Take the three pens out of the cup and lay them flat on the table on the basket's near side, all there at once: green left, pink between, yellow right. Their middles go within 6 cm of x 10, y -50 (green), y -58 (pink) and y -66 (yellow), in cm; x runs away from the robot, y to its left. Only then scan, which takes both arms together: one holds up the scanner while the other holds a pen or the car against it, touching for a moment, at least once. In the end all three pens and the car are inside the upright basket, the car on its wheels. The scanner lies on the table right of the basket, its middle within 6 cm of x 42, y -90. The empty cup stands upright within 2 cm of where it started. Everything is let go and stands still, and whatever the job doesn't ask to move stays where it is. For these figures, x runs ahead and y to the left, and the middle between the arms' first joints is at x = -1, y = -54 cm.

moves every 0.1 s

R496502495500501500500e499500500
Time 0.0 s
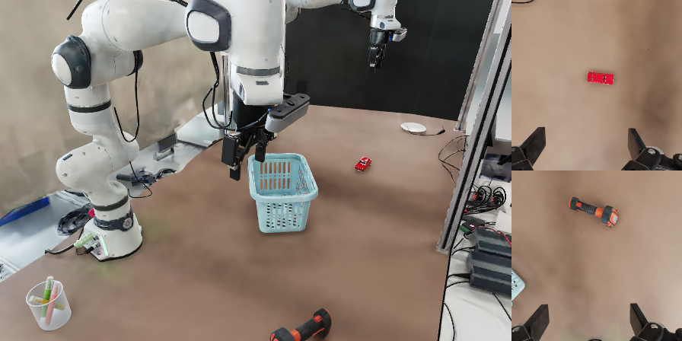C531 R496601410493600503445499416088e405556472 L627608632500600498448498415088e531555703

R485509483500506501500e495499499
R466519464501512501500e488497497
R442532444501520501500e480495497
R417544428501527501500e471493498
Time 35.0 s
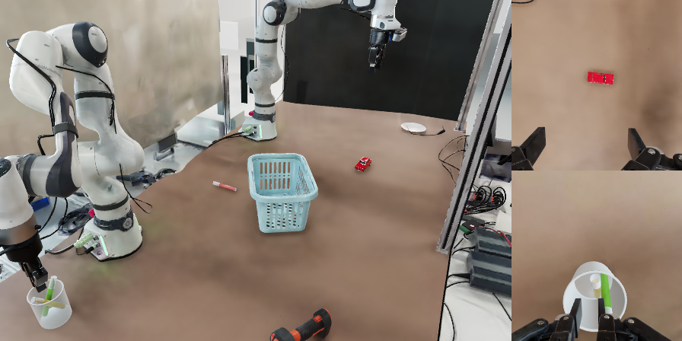C531 R360687411494600503422493562022e369556509 L627608632500600498448498415088e531555703

R491529501502498503500
R491522500502498503500
R491515500502498503500
R491508499502498503500
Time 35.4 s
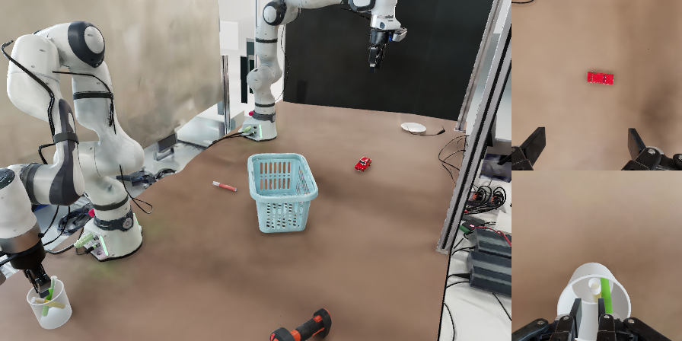C531 R360692411494600504422493562022e370554503 L627608632500600498448498415088e531555703

R492504499501498503500
R492503498501498503500
R492502498501498503500
R492508499501498503500
R491514499501499503500
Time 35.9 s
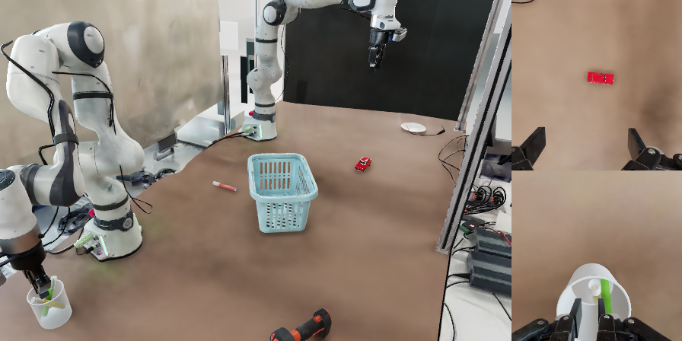C531 R359693411494600504422493562022e370554502 L627608632500600498448498415088e531555703

R491518500501499503500
R491520501502499503500
R491518501502499503500
R491517501502499503500
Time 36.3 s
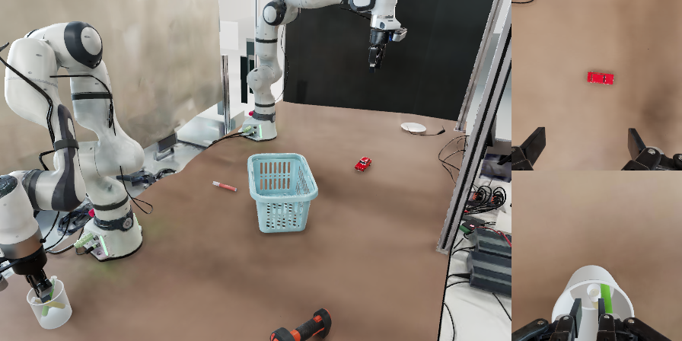C531 R359697411494600504422493562022e370553497 L627608632500600498448498415088e531555703

R491515500502498503500
R492514500501498503500
R493513500501498502500
R493513501
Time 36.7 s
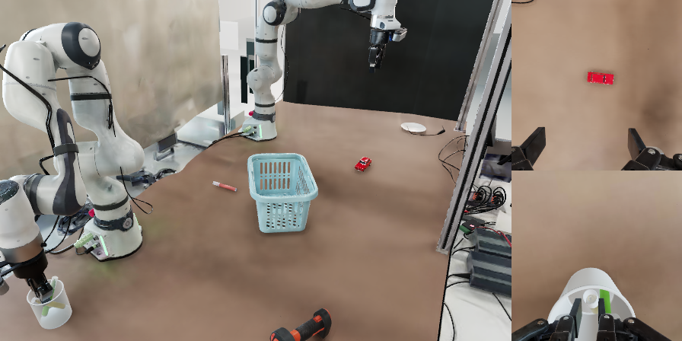C531 R358700411493600504422493562022e371553494 L627608632500600498448498415088e531555703

R493510501502499502500
R494508500502498502500
R495506500501498502500
R495504499501498502500
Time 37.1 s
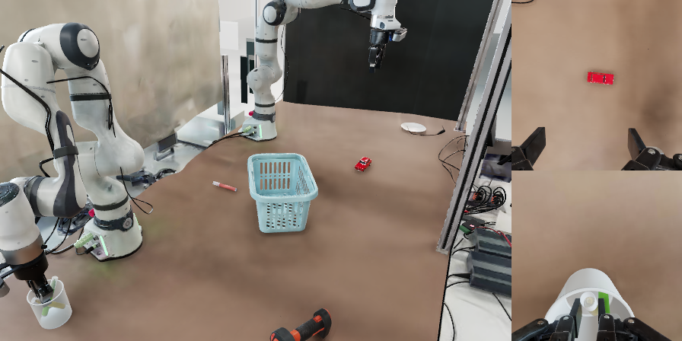C531 R358701411494600504422492562022e371553492 L627608632500600498448498415088e531555703

R495503499501498502500
R495503499501498502500
R495503499501498502500
R495503499501498502500
R495503500501498502500
R495503500501498502500
R495503500
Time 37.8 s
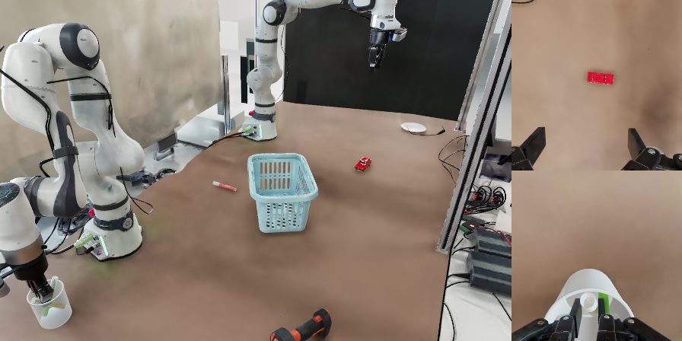C531 R358701411493600504422492562022e371552492 L627608632500600498448498415088e531555703

R495503499
R495503499
R496502499
R497502499
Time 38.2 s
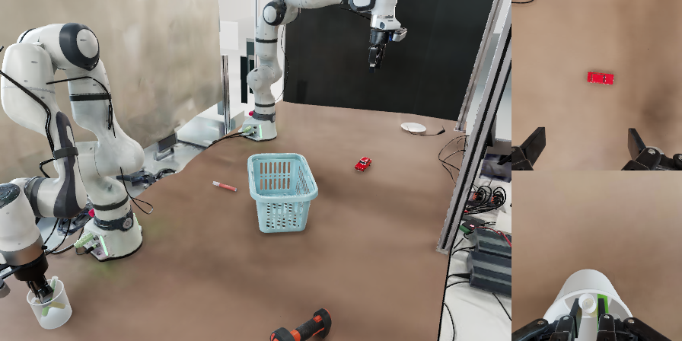C531 R358702412493600504421492561022e371552491 L627608632500600498448498415088e531555703

R497501499
R497501499
R497501499
R497501499
R497501499
R497501498
R497500498
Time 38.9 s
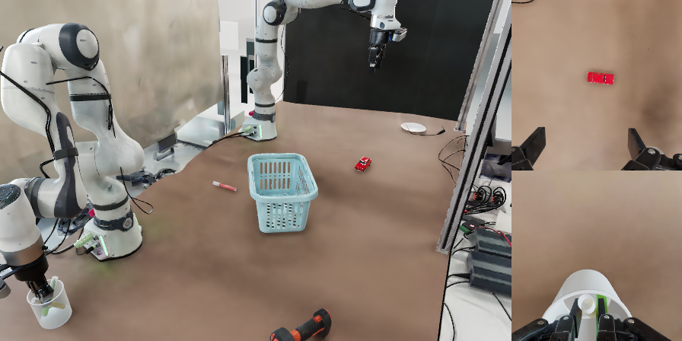C531 R357702412492600504421491561022e371552491 L627608632500600498448498415088e531555703

R497500498
R498499498
R498499498
R498499498
R498499498
R498499498
R498499498
R498499498
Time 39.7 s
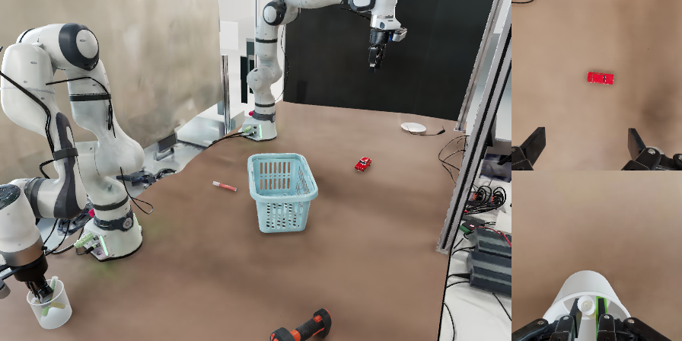C531 R357702411492600504421491561022e371552490 L627608632500600498448498415088e531555703

hold
R499500500501500501478
R500500501501500500478
R500500501501500500480
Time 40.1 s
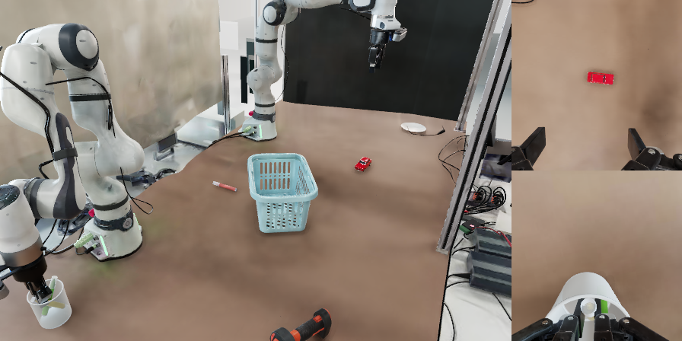C531 R357702411492600504421491560015e371552490 L627608632500600498448498415088e531555703

R501500501501500500485
R501500501501500500485
R501500501501500500485
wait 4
R502493500
R504485500
R505478498
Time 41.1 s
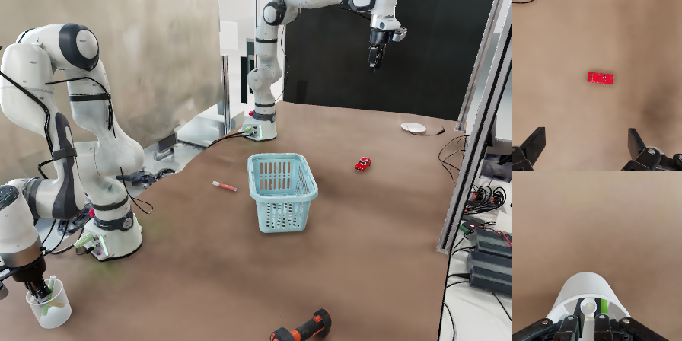C531 R356701411491599506421489560015e371552490 L627608632500600498448498415088e531555703

R508472497
R509468496
R509467496498502498490
R506460492498502498490
